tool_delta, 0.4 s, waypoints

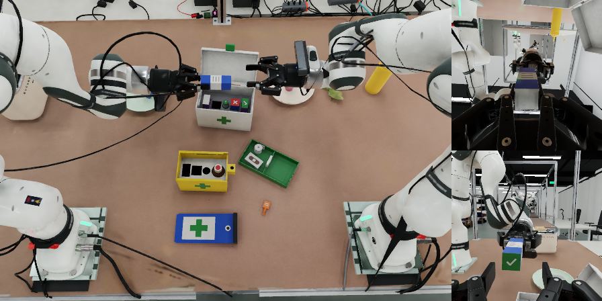R 70 783 646, -100 0 -1, -1 0 100, 64. L -65 795 629, 100 4 -2, 1 5 100, 33. Camera 1070, 0 90 44, 100 0 0

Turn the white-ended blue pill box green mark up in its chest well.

R500500500500500500501 L485516505497495506467
